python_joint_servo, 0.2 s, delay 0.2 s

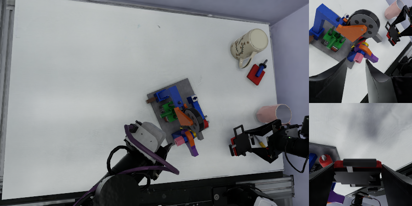R joints -20 79 58 -63 -13 49, 228 -320 102, 17 18 -97, -91 -35 -22, 72. L joints -31 59 53 -13 19 -25, 255 71 265, 60 -74 -30, -57 -66 50, 29. Camera 297 199 700, 12 -23 -97, -2 -97 23
right.servo_j([-0.349, 1.376, 1.004, -1.102, -0.229, 0.855])
right.gripper.move(0.072)
left.servo_j([-0.541, 1.038, 0.930, -0.224, 0.335, -0.441])
left.gripper.move(0.029)

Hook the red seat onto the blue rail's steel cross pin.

right.servo_j([-0.181, 1.276, 1.056, -1.019, -0.368, 1.095])
right.gripper.move(0.032)
left.servo_j([-0.730, 1.147, 1.072, -0.295, 0.302, -0.627])
